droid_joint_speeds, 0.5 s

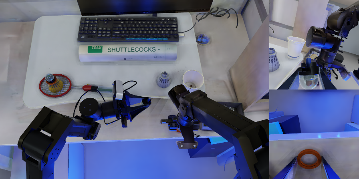R joints 23 100 59 -46 1 -154, 277 -179 11, -1 0 -100, 4 100 0, 39. L joints -27 121 47 86 54 -27, 329 -41 143, 12 -98 14, -94 -7 33, 32. Camera 14 5 909, 43 -2 -90, -5 -100 -1

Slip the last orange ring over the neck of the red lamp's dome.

[-0.03, -0.13, 0.11, -0.20, -0.05, -0.03, 1.00, 0.00, 0.00, 0.00, 0.00, 0.00, 0.00, 1.00]
